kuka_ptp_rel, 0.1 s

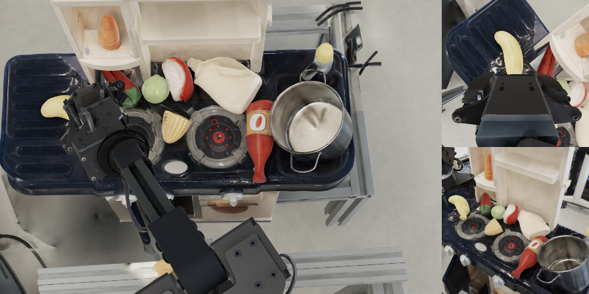R joints 28 -5 44 5 25 -26, 255 132 78, 36 19 -91, 72 -68 14, 52. Camera -32 7 842, 30 -3 -95, -9 -100 0

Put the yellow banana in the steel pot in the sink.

PTP_REL {A1 0.12, A2 0.59, A3 -0.12, A4 0.05, A5 -0.43, A6 -0.03}
